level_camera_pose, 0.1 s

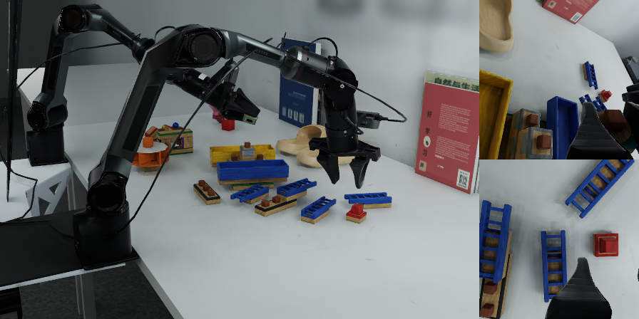R 218 363 1017, 22 95 23, 79 -3 -61, 47. L 35 288 1249, 88 43 -21, 12 -62 -78, 30. Camera 451, 0 30 95, 100 -1 0
R554591504522595523579497439047 L509572562588543479512438422030

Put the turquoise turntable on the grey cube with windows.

R558596501516596521581499441048 L511569560594531486504450414000
